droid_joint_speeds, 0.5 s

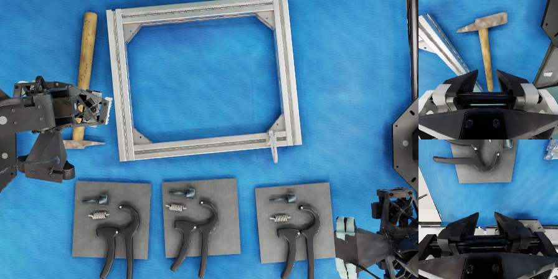R joints 43 -18 51 0 58 39, -139 -307 100, 1 0 -100, 100 6 1, 37. L joints 14 -8 47 15 54 107, 98 240 77, 20 8 -98, 19 97 12, 42. Camera 1 -3 836, 2 -1 -100, -2 -100 1

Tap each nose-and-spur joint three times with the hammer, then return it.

[0.00, 0.00, 0.00, 0.00, 0.00, 0.00, 0.42, 0.33, -0.10, -0.01, -0.41, 0.06, 0.56, 0.34]
